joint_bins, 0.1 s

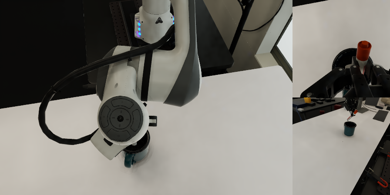R joints -14 26 -6 -103 -1 102 -8, 481 -180 179, -46 11 -88, 24 97 0, 17. Camera 836 -219 816, -55 12 -82, 21 98 0

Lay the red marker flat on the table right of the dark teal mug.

128 129 128 128 128 128 128 0
